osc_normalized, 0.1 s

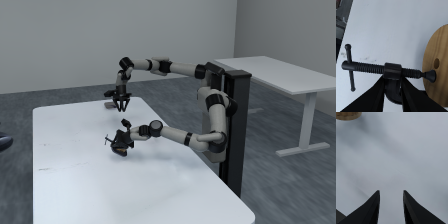R 532 -131 185, 6 28 -96, 56 -80 -20, 28. L 622 103 85, 60 -54 -59, -77 -21 -60, 20. Base. Camera 849 1642 823, -29 -89 -34, -95 31 0

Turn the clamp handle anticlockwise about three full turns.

[0.005, 0.026, 0.029, 0.001, -0.016, 0.007, 0.36, -0.017, -0.079, 0.025, 0.018, -0.093, -0.054, 1.00, 0.000, 0.000, 0.000]
